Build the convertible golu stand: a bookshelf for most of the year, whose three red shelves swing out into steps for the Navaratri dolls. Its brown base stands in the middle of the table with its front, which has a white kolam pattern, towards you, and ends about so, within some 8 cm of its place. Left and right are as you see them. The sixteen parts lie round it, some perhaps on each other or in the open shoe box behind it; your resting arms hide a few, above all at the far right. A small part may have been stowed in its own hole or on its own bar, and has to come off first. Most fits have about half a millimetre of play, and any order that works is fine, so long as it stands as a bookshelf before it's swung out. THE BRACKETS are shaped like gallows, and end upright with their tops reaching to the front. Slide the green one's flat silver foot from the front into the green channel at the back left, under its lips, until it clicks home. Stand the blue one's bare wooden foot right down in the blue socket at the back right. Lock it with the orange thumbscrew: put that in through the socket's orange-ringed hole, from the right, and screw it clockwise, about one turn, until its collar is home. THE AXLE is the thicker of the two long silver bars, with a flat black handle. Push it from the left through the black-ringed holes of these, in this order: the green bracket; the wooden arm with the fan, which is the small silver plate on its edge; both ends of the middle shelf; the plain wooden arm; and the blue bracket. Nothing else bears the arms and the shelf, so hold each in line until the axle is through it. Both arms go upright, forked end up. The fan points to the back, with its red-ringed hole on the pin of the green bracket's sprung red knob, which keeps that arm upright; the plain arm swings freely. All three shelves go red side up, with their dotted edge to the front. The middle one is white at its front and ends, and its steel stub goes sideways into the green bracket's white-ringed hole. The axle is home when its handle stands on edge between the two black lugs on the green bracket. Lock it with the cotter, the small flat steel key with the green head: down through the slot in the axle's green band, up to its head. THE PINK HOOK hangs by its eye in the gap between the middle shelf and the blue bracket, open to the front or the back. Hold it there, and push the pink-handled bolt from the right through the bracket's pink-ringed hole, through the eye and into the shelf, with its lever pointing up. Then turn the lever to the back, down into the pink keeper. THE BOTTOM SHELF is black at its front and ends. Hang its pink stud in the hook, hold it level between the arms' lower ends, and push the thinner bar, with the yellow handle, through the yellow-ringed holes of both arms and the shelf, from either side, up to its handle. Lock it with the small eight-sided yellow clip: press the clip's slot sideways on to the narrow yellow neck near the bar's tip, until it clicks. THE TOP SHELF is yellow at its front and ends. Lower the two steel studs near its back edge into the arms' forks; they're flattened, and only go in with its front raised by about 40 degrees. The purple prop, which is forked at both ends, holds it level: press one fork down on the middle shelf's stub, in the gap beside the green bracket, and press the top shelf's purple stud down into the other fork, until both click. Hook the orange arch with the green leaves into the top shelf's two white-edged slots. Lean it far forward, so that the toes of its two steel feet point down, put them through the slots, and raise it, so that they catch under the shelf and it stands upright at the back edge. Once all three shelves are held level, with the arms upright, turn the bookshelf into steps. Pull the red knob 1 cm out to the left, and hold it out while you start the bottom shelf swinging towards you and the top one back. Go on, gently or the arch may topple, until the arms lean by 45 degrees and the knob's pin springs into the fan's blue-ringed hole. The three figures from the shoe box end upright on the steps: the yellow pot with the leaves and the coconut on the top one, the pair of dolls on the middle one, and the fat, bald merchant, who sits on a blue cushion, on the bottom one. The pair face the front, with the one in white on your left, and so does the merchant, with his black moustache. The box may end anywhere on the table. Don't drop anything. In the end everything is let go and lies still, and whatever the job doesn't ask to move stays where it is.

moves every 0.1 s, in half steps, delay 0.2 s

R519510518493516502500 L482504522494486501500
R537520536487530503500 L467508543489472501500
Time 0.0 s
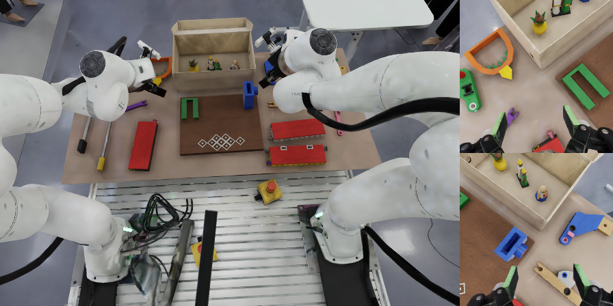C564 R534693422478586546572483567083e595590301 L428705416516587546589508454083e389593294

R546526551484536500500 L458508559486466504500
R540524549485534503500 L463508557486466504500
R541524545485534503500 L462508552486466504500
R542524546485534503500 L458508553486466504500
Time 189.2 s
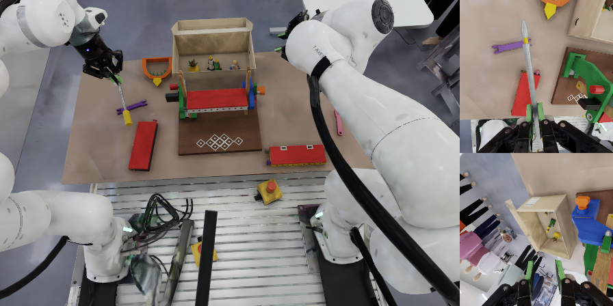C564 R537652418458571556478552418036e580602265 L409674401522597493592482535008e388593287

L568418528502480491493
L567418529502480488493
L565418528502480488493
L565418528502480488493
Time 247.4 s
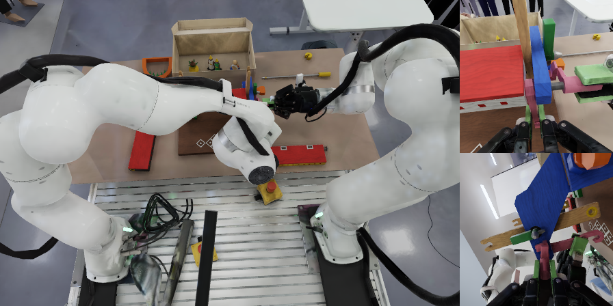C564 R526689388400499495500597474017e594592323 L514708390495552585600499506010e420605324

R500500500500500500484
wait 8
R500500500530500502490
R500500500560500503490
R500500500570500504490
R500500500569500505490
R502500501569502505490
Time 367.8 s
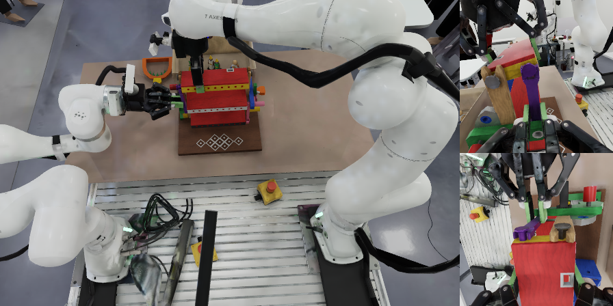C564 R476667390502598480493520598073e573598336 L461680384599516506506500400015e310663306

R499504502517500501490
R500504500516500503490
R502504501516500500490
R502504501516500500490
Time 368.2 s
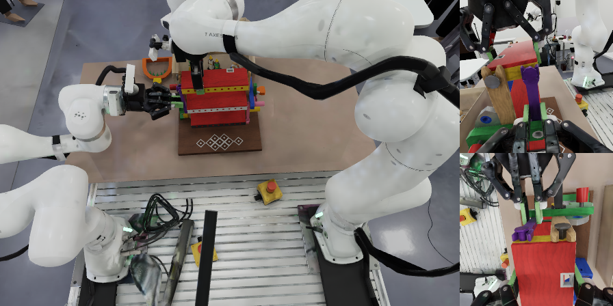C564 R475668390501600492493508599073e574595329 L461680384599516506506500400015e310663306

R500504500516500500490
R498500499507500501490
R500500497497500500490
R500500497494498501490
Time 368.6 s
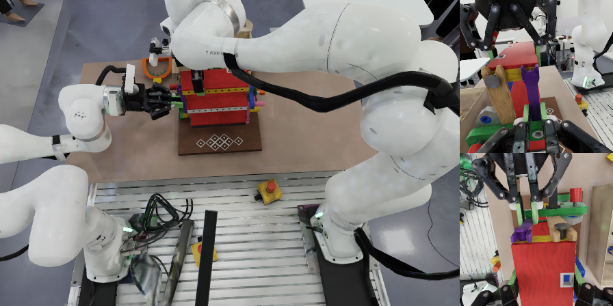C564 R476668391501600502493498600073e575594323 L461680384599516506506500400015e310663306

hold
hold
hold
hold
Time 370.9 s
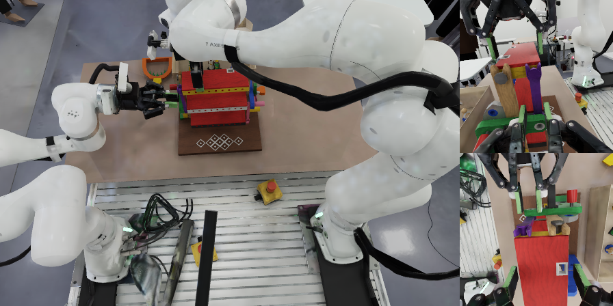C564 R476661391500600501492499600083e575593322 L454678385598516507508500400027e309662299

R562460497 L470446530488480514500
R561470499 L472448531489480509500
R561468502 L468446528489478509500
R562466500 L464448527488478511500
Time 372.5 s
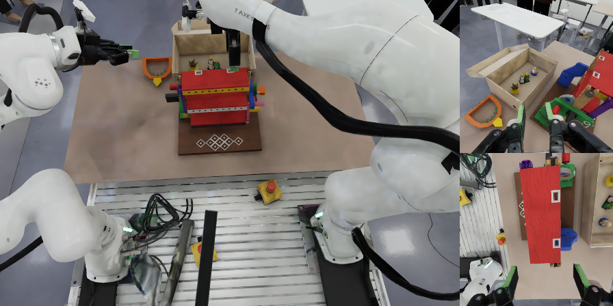C564 R500643392500600501492499600083e579591303 L425657414568552552568482429031e335616275

L482556547488480511500
L480558549490480512500
L482556547491478511500
L483558546489478509500
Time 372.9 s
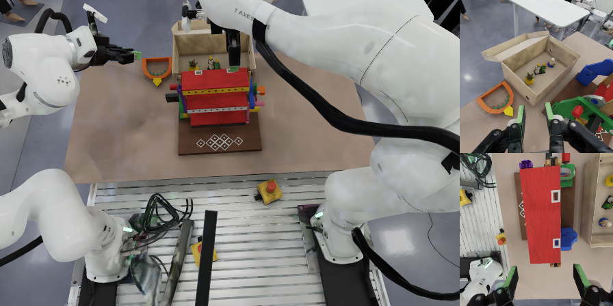C564 R500643392500600501492499600083e579591303 L421669423555561557580482442031e346606283

L483556546489480509500
L482556547489480509500
L482556547489478509505
L484558547488478511505
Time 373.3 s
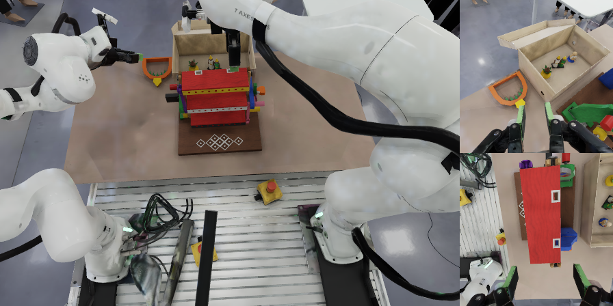C564 R500643392500600501492499600083e579591303 L417680432542568560588483456031e359599293

L484556547490480512500
L482556547489480509500
L480558546489478509500
L482556547490480512500
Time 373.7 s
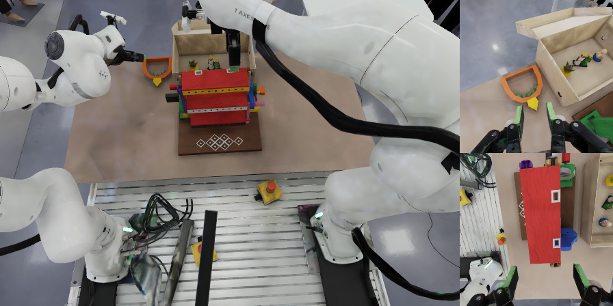C564 R500643392500600501492500600083e579591303 L414692441528575560595487472036e375595305

L484550544491482511500
L486544538491484508500
L486542535492484506500
L483544536491484508500
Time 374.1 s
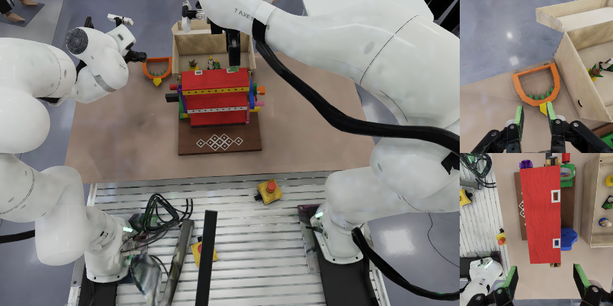C564 R500643392500600501492500600083e579591303 L410702450515581557599492486036e395596316

L486538533492486506500
L488532527492488506500
L491526524495490506500
L492524516496492505500
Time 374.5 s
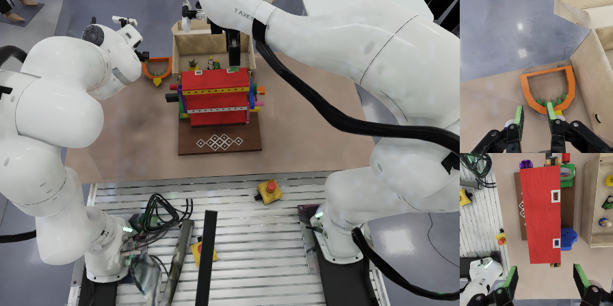C564 R500643392500600501492500600083e579591303 L408710456505584554600496497036e413602323

L491520514497494503500
L494516510496496502500
L495514512
L494514510497496503500
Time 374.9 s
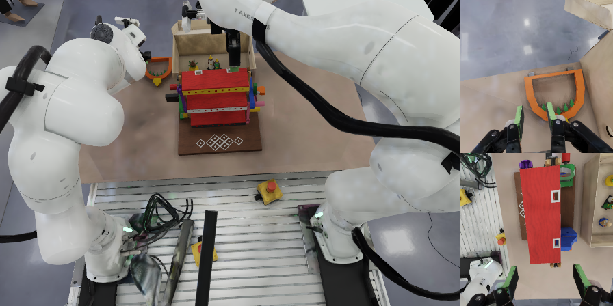C564 R500643392500600501492499600083e579591303 L406714459500586552600498503036e420607327

L492514509497494503500
L495514509497496503500
L498508506
L496504502
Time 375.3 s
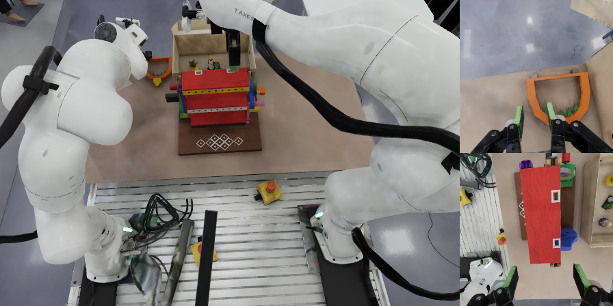C564 R500643392500600501492499600083e579591303 L406717461497586550600500506036e422609329

L497504500
hold
hold
hold
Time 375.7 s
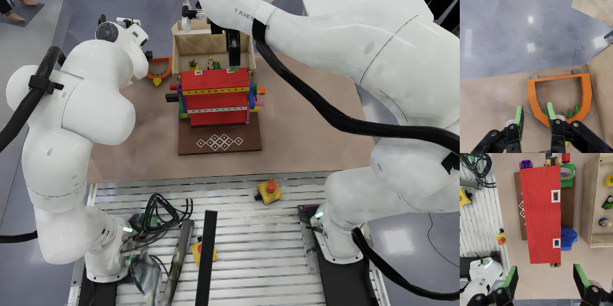C564 R500643392500600501492500600083e579591303 L406717461497587550600500506036e423610330

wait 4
L498520512499498502500
L495536522
L495538525
L499526520
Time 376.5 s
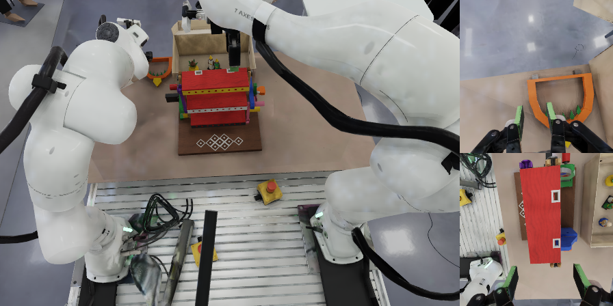C564 R500643392500600501492499600083e579591303 L405720462496587549600501506036e424611331

L501516514
L497520513
L497518513499500502500
L499510507
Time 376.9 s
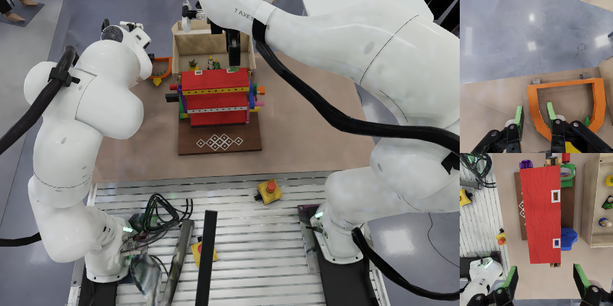C564 R500643392500600501492499600083e579591303 L404726466496587549600501507036e425616337

L501506506
L499508507
L499512510
L499512510
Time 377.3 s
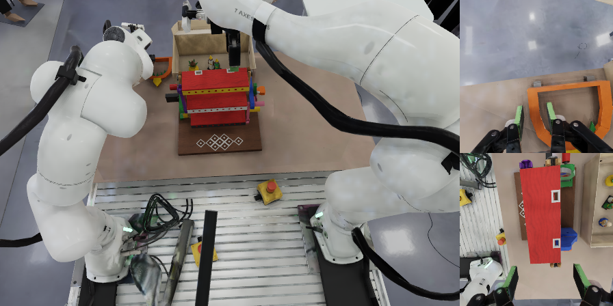C564 R500643392500600501492500600083e579591303 L404728467496587548600501507036e426618339

L501506506
L499500502502500501465
L500498500500500500465
L500500500500500500468
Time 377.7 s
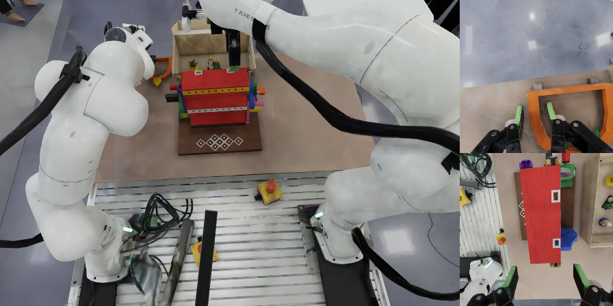C564 R500643392500600501492500600083e579591303 L404730469495587548600502507034e426620341

L500500500500500500476
L500498500502500501484
L500498500502500501484
L500500500500500500484
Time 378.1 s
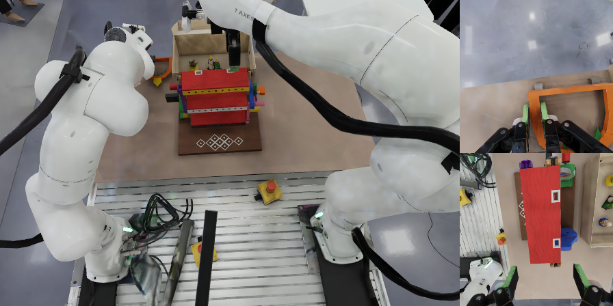C564 R500643392500600501492500600083e579591303 L404730469495587548600502507017e426620341

hold
hold
hold
hold
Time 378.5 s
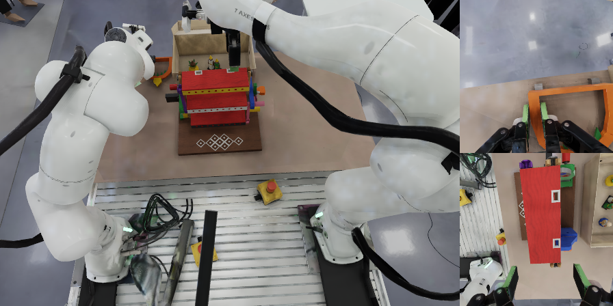C564 R500643392500600501492500600083e579591302 L404730469495587548600502507017e426619340

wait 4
R498500506510500501494 L500470497
R494498510522500502494 L498440493
R491500511529500503495 L500420487
R495502503517500501500 L499454486
R496502507516500500494 L491464480496500499490e481472473
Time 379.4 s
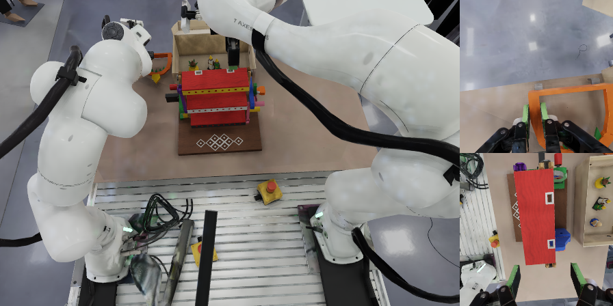C564 R499643393499599510492490599077e579592298 L404723469495587549600502506017e426617338

R493498515519500503494 L485456472493502499490
R491500514526500503500 L482430462491502498490
R496502502517500501500 L489456473494502498490
R495502506516500500495 L492466472494502501490
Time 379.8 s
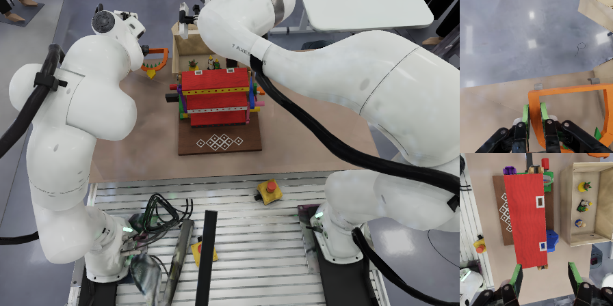C564 R498642395497597524492476597071e579593291 L401713465496589546600501505017e423611331

R493498512520500501495 L487460468493502502490
R491500514526500503500 L482436459490502499490
R495502503517500501500 L489458473494500498490
R492498509522500502494 L494470476496500499490e468478473
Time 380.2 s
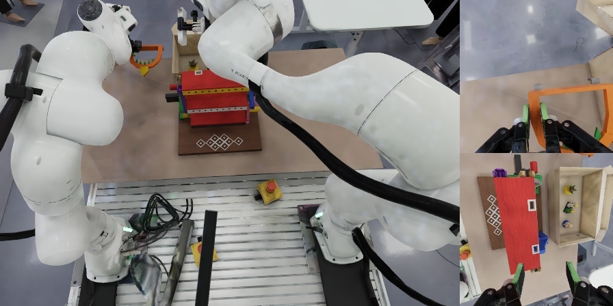C564 R497642397496593537492463592066e579594284 L399703459497591542600501504017e418605324

R489494517530500504494 L499468476494502501490e469480472
R489498517540500505489 L498450467491502498490
R488502511540500505494 L493448468491502498490
R487498515536500504489e497520463 L514450467492502501490
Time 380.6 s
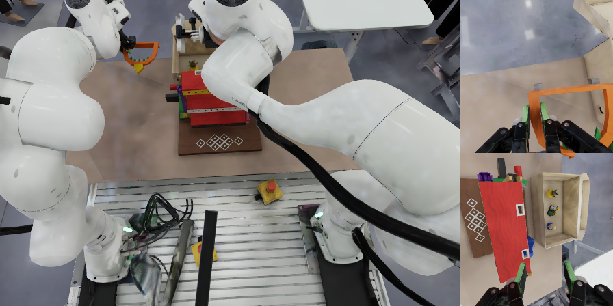C564 R495641399494584554493446584059e578597276 L397695454498592538600501503017e413600317

R490500515529500503495e495514475 L535448467490502499490
R490498512526498503500 L538444467489502501490
R489496509526498503494 L546452473490502499490
R489496509526500503494 L555462478491502498490
